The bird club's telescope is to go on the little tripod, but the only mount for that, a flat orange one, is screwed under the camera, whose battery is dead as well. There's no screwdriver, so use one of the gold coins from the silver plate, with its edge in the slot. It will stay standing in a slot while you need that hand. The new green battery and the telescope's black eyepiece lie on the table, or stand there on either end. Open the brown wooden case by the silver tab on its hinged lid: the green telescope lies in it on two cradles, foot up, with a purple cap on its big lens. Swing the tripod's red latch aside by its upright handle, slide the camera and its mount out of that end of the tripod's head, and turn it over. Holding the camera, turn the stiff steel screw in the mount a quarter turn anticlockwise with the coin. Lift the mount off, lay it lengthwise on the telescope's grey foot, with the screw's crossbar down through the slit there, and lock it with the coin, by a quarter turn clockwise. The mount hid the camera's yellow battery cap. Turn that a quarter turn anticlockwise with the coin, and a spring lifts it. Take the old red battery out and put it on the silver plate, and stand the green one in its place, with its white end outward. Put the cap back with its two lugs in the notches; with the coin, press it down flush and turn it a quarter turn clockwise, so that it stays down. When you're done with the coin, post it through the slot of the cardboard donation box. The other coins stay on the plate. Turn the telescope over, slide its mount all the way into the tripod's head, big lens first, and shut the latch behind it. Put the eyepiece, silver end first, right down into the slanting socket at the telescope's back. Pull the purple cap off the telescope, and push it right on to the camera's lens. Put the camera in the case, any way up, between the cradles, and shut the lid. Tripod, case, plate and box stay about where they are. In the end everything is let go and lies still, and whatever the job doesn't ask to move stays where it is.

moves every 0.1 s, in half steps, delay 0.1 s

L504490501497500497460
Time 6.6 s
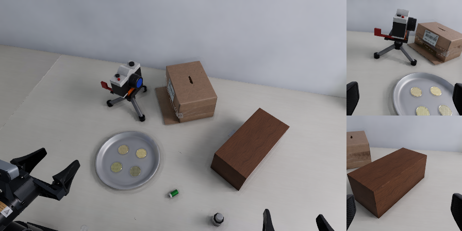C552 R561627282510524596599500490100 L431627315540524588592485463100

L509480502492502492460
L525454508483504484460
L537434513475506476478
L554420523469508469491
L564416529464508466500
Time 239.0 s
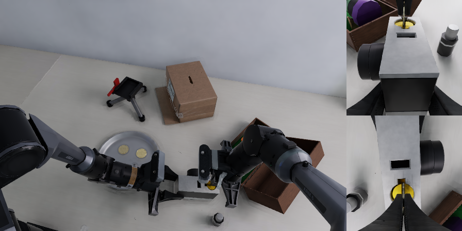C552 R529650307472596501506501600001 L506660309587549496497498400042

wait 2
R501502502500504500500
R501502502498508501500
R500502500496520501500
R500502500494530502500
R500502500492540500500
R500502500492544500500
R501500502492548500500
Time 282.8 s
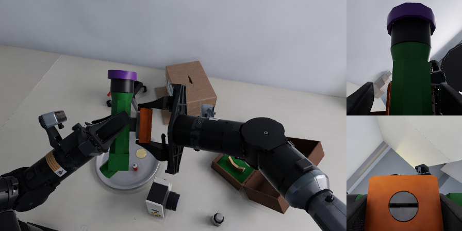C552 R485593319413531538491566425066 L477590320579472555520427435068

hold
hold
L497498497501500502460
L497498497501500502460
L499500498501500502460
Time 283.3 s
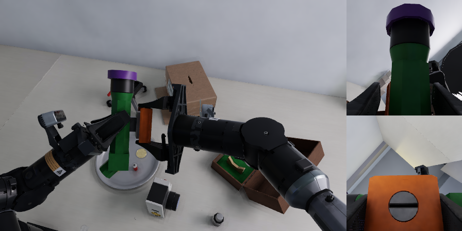C552 R485593319413531538491566425066 L477590320579473555520427435045

L498502501501500502465
L498502501500500500465
L498502501500500500465
hold
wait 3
R500500500500500500531
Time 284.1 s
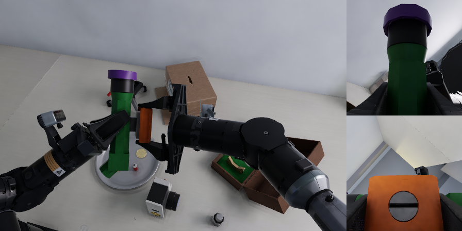C552 R485593319413531538491566425066 L477589320579472555520427435036

R500500500500500500531
R500500500500500500525
R502518501497500497505 L501490498
R503524503 L501484496
R501522504 L501484496
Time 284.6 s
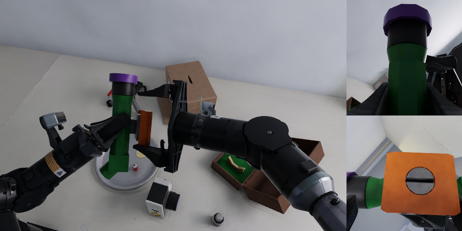C552 R485589318412528538489566426095 L476592320579476556522426436036

R503522503 L499482498
R503522503 L499482498503500495490
R503522503 L499482498503500495490
R511520503 L499484498503500495490
R521518501 L499482496505500495490
R539510492 L499482496505500495490
R554502484 L499482496505500495490
R563506479500502492473 L499482496505500495490
R562514477503502487473 L499482496505500495490
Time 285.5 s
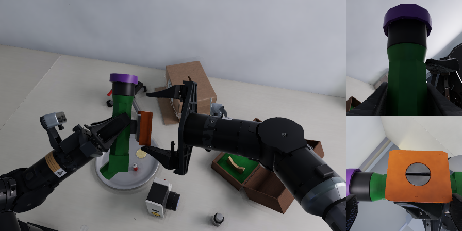C552 R490588316411528537489566425089 L476592320579476556522426436036

R553536480506504476485 L499484496
R541558477510504466500 L499484498
R536580478511506458500 L498486501
R537588484516508452500 L498486501
R539586492520508451500 L498486501
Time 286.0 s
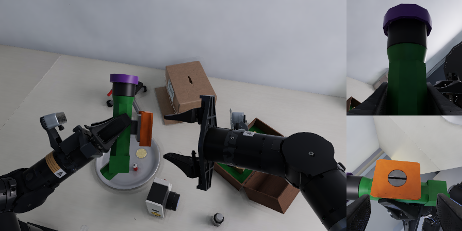C552 R500595310419541542501572431068 L477592320579475555522427436036

R542580493524506450500 L498486501
R545574496526504452500 L498486501
R545568498528502451500 L498486501
R548560502530502451500 L501490502504500501490
R551554503533502452500 L501494504507498504490
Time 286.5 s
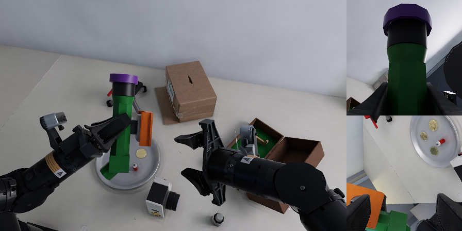C552 R507607307435556551522579443068 L477592320579475555522427436036

R552546507533500454500 L507502504514498513490
R550542509533500454500 L512512505520498521490
R551536513535498453500 L517520508524496529490
R549530514538496455500 L517524508528496534490
R548524516538496457500 L515524510528496534490
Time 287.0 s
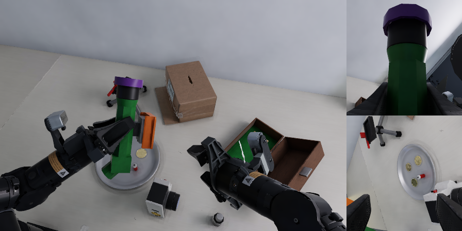C552 R515614307449560562542580458068 L478595320582479554531437429036

R544518517538494455500 L513524511528496534490
R542512518538492455500 L513524511528498534490
R540508518538492457500 L513524511528498536490
R538504519539492459500 L510524514526498535490
R538502519538490457500 L510526514526498535490
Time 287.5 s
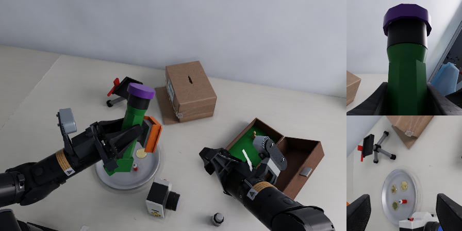C552 R523617309462556574564573477068 L480601322585490552545461420036

R532500518538488457500 L506528515528498534490
R528498519538486457500 L506528515528498534490
R524496519538486457500 L504526515528498534490
R521496517538484457500 L504526515528500534490
R516496514536482457500 L502526516528500534490
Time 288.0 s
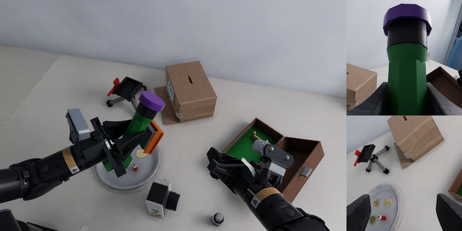C552 R528618312469547583582558498068 L481607323586502551551487415036

R511498511534478456500 L500528516526500535490
R503502510532476456500 L498528517526502535490
R496508507528472459500 L497528519526502535490
R488516503525470460500 L496528518526502535490
R481524499521466461500 L496530518528502534490
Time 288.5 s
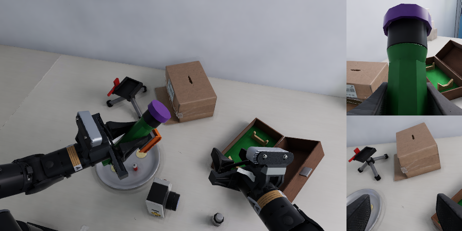C552 R531618314469537588593532519068 L481614325585514551549515414036

R473534493517462462500 L493530519526504535490
R468540488513460465500 L491530521526504536490
R462548481508456467500 L491530521526504535490
R461554477504456470500 L491530519526504535490
R457562472500452471500 L489530520526504535490
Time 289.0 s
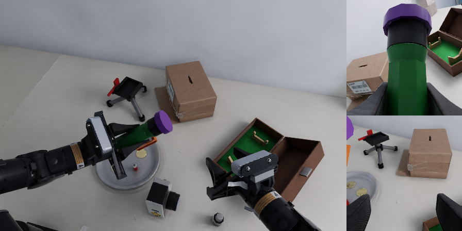C552 R527623313458536583590506543068 L480620328583525550538541417036

R454566467497452474500 L487528520523504533490
R453570463492450477500 L489520520517504526490
R451574457490448478500 L490514517513502519490
R450574453487446481500 L495506512507500511490
R448572452485446483500 L496502509503500505490
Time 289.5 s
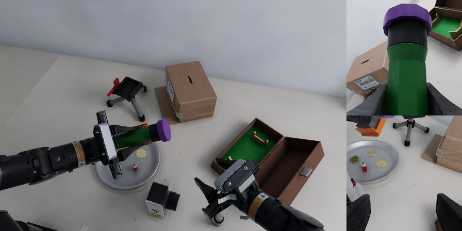C552 R520636306441549564571494570068 L478626330579534551525558422036

R448566454486448487500 L496500509
R453562457487452489500 L496498509
R461548461490460492500 L498496509
R464540464490466494500 L498494509
R466534468491470496500 L498494509
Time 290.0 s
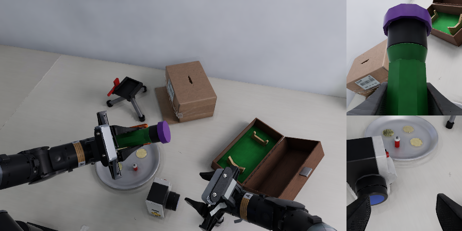C552 R514646301432557545552496585068 L478626330579535550523559423036

R471532468491472498500 L498496509
R474528472493474498500 L498496509
R476524473493476498500 L498496509
R481518474496480499500 L498496509
R483518474494482500500 L498496509
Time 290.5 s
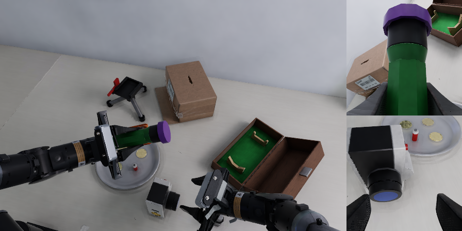C552 R511651299429561534542498591068 L478626330579535550523559423036

R481518474494482500500 L498496509
R481520474494482500500 L498496507
R483516476494484502500 L497496505
R486512477496486501500
R489508480496488501500
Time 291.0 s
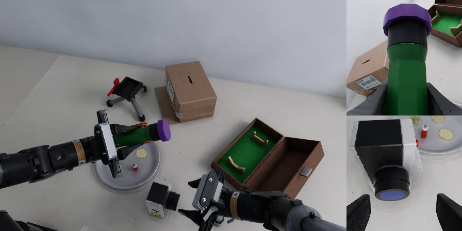C552 R509653297428562529537499593068 L478625331579534551524559423036

R489508480496490501500
R491508482496490501500
R491508482496490501500
R491508482497492503500
R491506482497492503500
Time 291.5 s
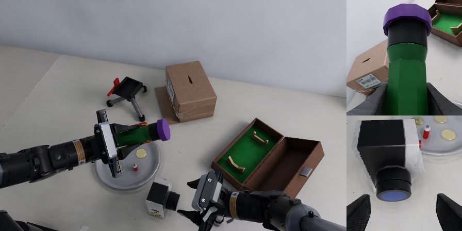C552 R509653297427562529536499593068 L478626331579535551524558423036

R491506482497492503500
R491508482494492502500
R493508481496492501500
R493506481497492503500
R493508481497492503500
R491508482494492502500
R490508480494492502500
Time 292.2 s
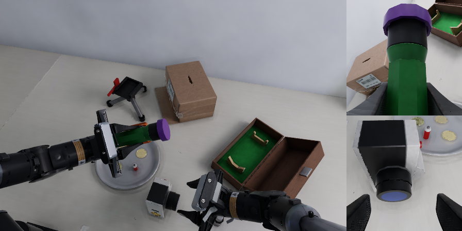C552 R509653297427562528535498594068 L478626331579535551524559423036

R491508482494492502500
R493508483496492501500
R493508483496492501500
R493508481494492502500
R493508481494492502500
R491508482495492503500
R491506484497494503500
R491506482497492503500
R491506484496494501500
R493506483496494501500
R493506483496494501500
R490510484496492501500
R486512485495492503500
R478518487495492503500
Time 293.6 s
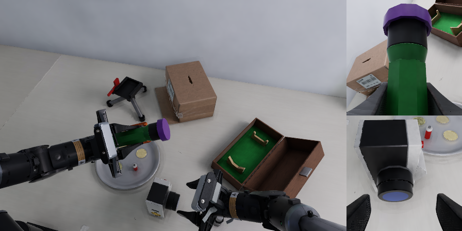C552 R509653297427562528535499594068 L478625331579535551524559423036

R472524489495492503500
R468524490497492503500
R469524492499492502500
R473522493498492501500
R483518492498494501500
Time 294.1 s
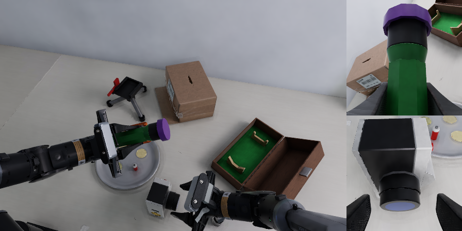C552 R504657297425562525533501595068 L478625331579535551524559423036

R485516492
R485518492
R483518492498494499500
R486516493
R488514493
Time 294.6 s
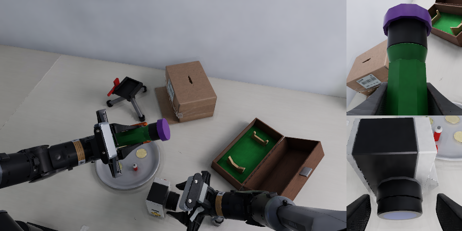C552 R502658298426562525533501595068 L478625331579535551524559423036

R489516490
R491514488
R493512488
R495510489
R497510488
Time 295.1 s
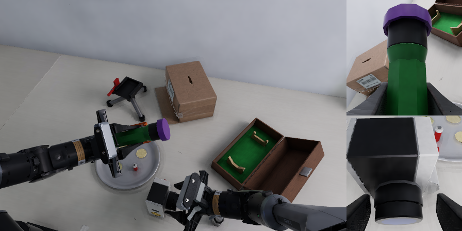C552 R500659298426562525533501595068 L478625331579535551524559423036

R496510486
R496510486
R496510486
R496510486
R496510486
R496510486
R496510486
R496510486
R497506488
R497504490
R497502490
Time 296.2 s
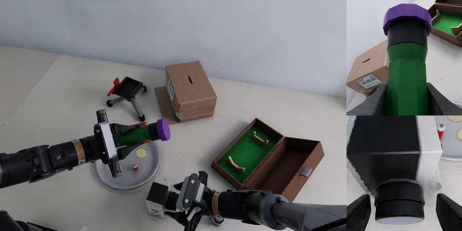C552 R500660298426563524532501595068 L478625331579535551524559423036

R497502490
R498502492
R498502492
R498500492
R498500492
R498500492
R498500492
R498500492
R498500492
R498500492
R496500493
R497502495
R498502494
R498502494
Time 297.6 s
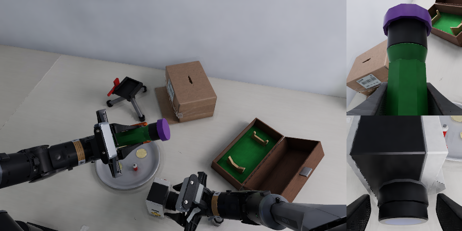C552 R500660297425563523531501595068 L478625331579535551524559423036

R498502494499500502460
R499500496501500502460
R499500498501502502460
R499500498500502500460
R498500499500500500460
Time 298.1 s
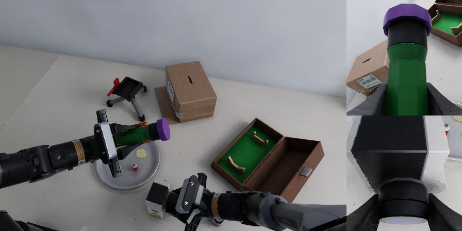C552 R500660297425562523530501595046 L478625331579535551524559423036

R500500500498500501460
R500500500
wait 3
R500492500
R502486501
R504470501
R504454501
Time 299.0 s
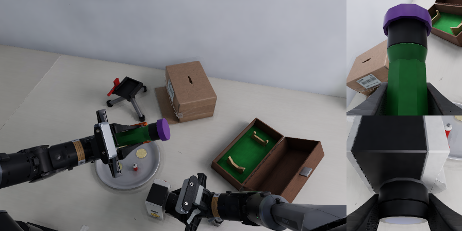C552 R500660296425563521529502596046 L478625331579535551524559423036

R506438507505504503490
R504424514507504504490
R502422522518504504490
R501428529525502502490
R505438536538502496490
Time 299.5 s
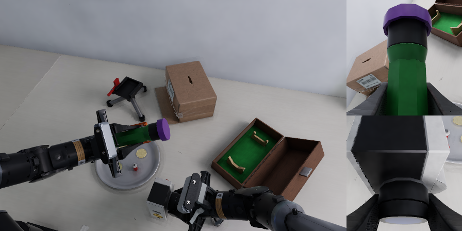C552 R502653295428565522529500596046 L478625331579535551524559423036

R509444543545502492490
R514446544551500488490
R515448541550502487490
R519448539548502485490
R521448538547502483490
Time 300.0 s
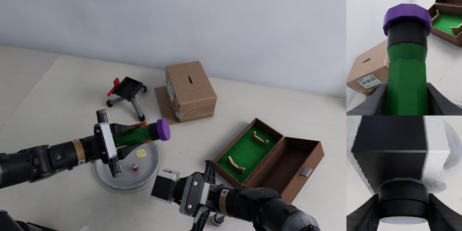C552 R506648301435565539526471592046 L478625331579535551524559423036

R527446538547504481490
R528446536544504480490
R532446535544504478490
R534448534541504477490
R536450534538504473490
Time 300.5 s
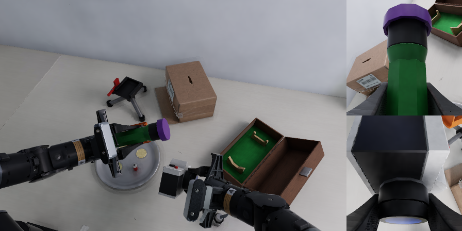C552 R513643307446563556517443580046 L478625331579535551524559423036

R539450531538504471490
R541450530533504468490
R544452532532504466490
R546452533528506466490
R547450537528504464490
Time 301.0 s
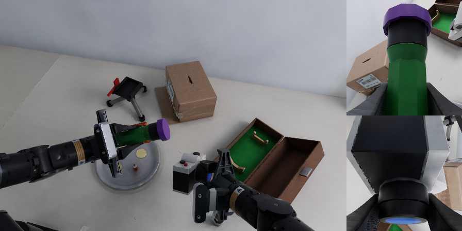C552 R523640311463564568499427568046 L478625331579535551524559423036

R550450540523504463490
R553452542520504459490
R553456542515504457490
R553460542509504456490
R550468540503504458490
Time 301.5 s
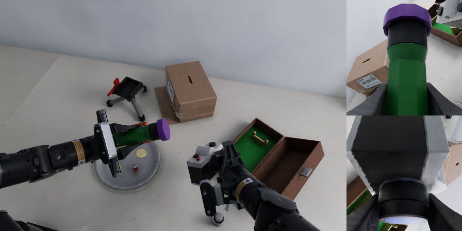C552 R534637317483565574475424560046 L478625331579535551524559423036

R548472541502502460490
R549474545499502459490
R550474547497502459490
R550476547494502460490
R552480546492502461490
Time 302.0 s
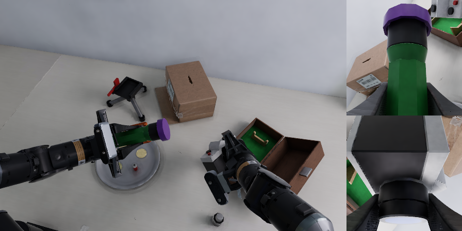C552 R544637323504571570451440563046 L478625331579535551524559423036

R554484546490502461490
R554486548488502462490
R556488545483502461490
R556488545481502461490
R555492541482502463490
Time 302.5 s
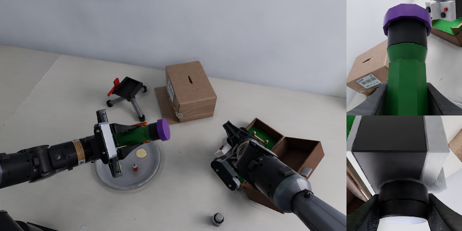C552 R553638331524576560437465569046 L478625331579535551524559423036

R551492536483502467490
R543490528487502475490
R539486523489502480490
R534484518491502484490
R531482516492502486490
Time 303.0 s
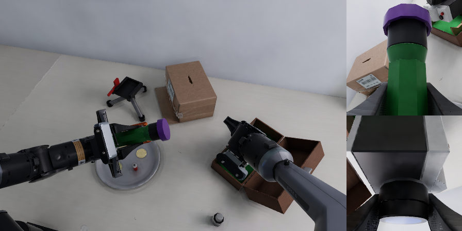C552 R560641337537578550431488571046 L478625331579535551524559423036

R528482513494502487490
R526482514494502487490
R526480512495502489490
R526480514495502489490
R525480510497504490490
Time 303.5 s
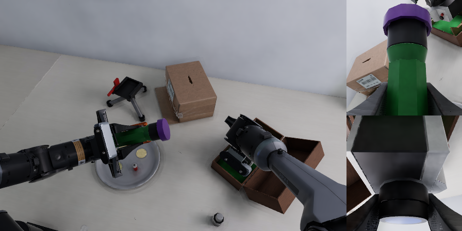C552 R563643339543579544429499571046 L478625331579535551524559423036

R520478507500504492490
R516476504503504495490
R514472505503504495490
R514472507503502497490
R514472505
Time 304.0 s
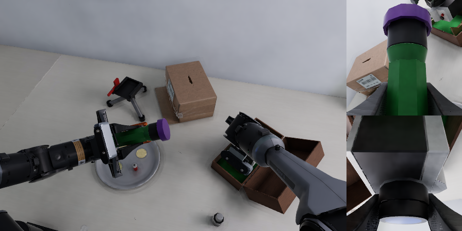C552 R564644339545579542430502571046 L478625331579535551524559423036

R514472505505502497490
R512472505505504497490
R512474505506504498490
R512472505506504498490
R512472505505504497490
R512472505505504497490
R512472505506504498490
R512472505506504498490
R512472505505504497490
R512472505506504498490
R512472505506504498490
R512472505506504498490
R512472505506504498490
R512472505506504498490
R509476504
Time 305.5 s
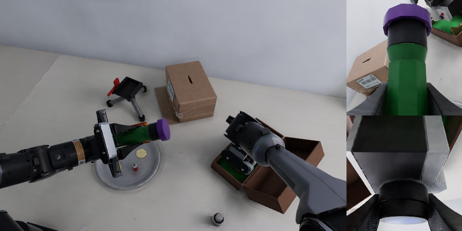C552 R565643340545579542430502571046 L478625331579535551524559423036

R507480502
R504486501
R504492499
R502492499
R502492499
R502496501
R502498501
R503504503
R503510503
R503510503
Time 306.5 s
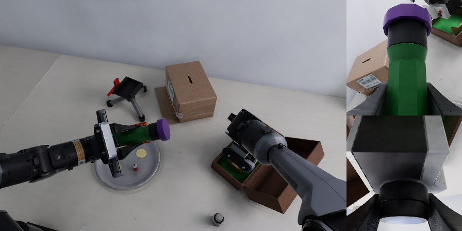C552 R566641340546578542431502572046 L478625331579535551524559423036

R503516503
R503520503
R501520504
R501522502
R501522502
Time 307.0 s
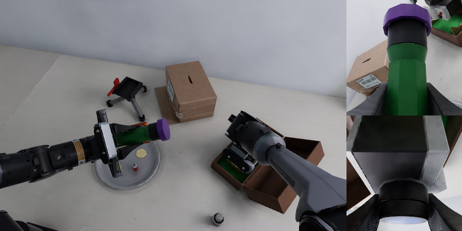C552 R566643340547578542431502573046 L478625331579535551524559423036

R501522502
R501522502
R500522500
R500520500
R500522500
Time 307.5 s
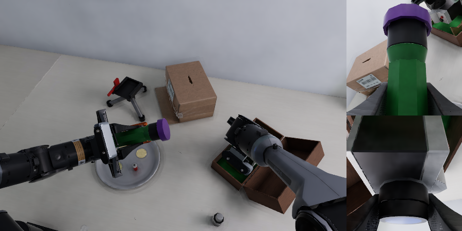C552 R566647341546578543431501572046 L478625331579535551524559423036

R500522500
R500522500
R500522500
R500524500
R500522500
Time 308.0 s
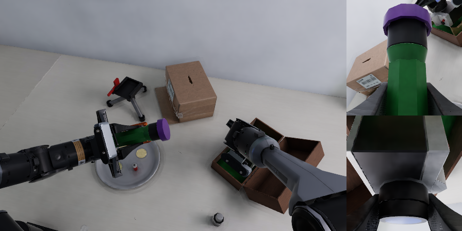C552 R566650341546578543431501572046 L478625331579535551524559423036

R500522500
R499522498
R501522498
R501524498
R499524498
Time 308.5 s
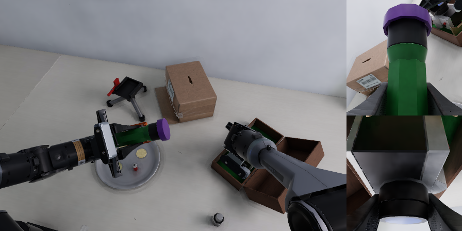C552 R566653341546577543431501572046 L478625331579535551524559423036

R501522498
R501522498
R501524498
R501520498
R501518496
